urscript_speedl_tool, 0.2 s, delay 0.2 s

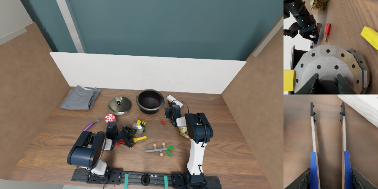R 266 857 583, -4 58 81, 100 0 5, 39. L -30 792 354, 86 32 39, -20 92 -33, 20. Camera 882, 2 74 67, 100 -2 0

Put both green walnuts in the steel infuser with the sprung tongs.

speedl(in_tool([-0.006, 0.000, 0.004, 0.00, 0.00, 0.00]), a=5) # right
rq_move(150) # right
speedl(in_tool([0.000, 0.000, 0.000, 0.00, 0.00, 0.00]), a=5) # left
rq_move(233) # left
